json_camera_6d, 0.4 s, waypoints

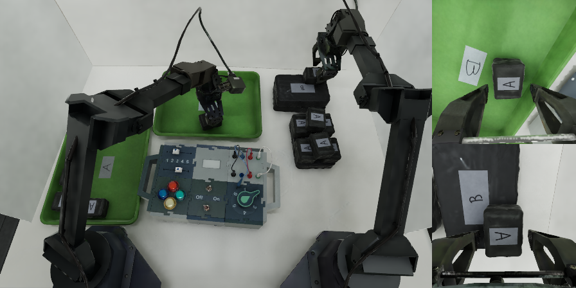R 340 -242 826, 1 41 91, 3 -91 41, 66. L -21 -97 817, 3 45 89, 33 84 -43, 66. Camera 746, -2 -44 -90
{"right": {"position": [0.340, -0.242, 0.826], "rotation": [-1.000, -0.018, 0.024, 0.026, -0.913, 0.408], "gripper": 0.066}, "left": {"position": [-0.021, -0.097, 0.817], "rotation": [0.945, -0.304, 0.120, 0.326, 0.842, -0.430], "gripper": 0.066}}

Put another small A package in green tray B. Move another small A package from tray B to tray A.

{"right": {"position": [0.341, -0.237, 0.835], "rotation": [-0.999, -0.021, 0.025, 0.030, -0.909, 0.416], "gripper": 0.067}, "left": {"position": [-0.021, -0.087, 0.841], "rotation": [0.947, -0.295, 0.128, 0.321, 0.844, -0.430], "gripper": 0.067}}
